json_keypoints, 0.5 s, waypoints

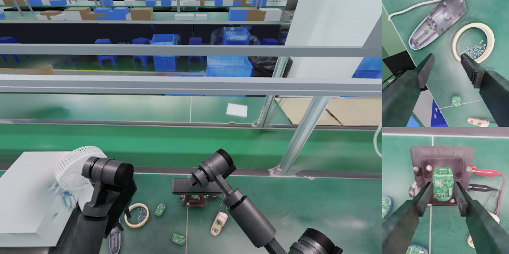R 523 -19 73, 40 1 -92, 0 -100 -1, 30. L 402 226 86, 0 0 -100, 94 -33 0, 38. Base. Camera 144 0 742, 76 0 -65, 0 -100 0
{"right": {"points": [474.3, -20.5, 183.1, 522.5, 5.9, 73.5, 522.5, -44.5, 73.0]}, "left": {"points": [402.1, 226.1, 206.2, 429.5, 216.5, 86.2, 374.7, 235.8, 86.2]}, "base": [0.0, 0.0, 0.000]}

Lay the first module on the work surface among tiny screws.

{"right": {"points": [469.1, -20.8, 195.0, 517.1, 0.3, 85.3, 517.2, -38.7, 84.7]}, "left": {"points": [402.1, 225.9, 206.1, 428.9, 216.7, 86.1, 375.4, 235.4, 86.1]}, "base": [0.0, 0.0, -0.001]}
